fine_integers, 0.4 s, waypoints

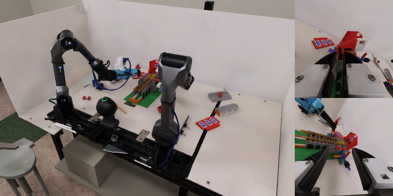R 369 -86 288, 55 75 -36, 74 -23 64, 70. L 397 92 250, 93 -19 -31, -1 -87 49, 16. Camera -543 -509 840, 71 40 -57, 49 -87 0
36898,-8624,28802,-16731,-18759,-17074,6953,39673,9183,24996,22131,3863,15178,1552

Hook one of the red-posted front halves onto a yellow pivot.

36891,-8613,28819,-16711,-18792,-17081,6963,39689,8923,24732,22160,3819,15151,0
